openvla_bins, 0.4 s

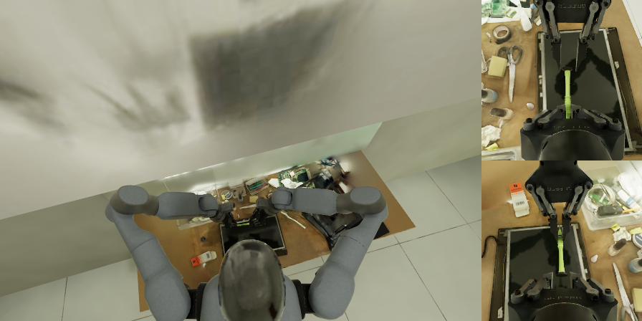R 50 325 1326, -46 54 71, -8 -82 57, 27. L -20 337 1332, 44 47 76, 11 81 -57, 9. Camera 1389, -2 -57 -82

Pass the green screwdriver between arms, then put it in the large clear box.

138 121 122 129 130 131 70 98 125 133 131 110 104 0
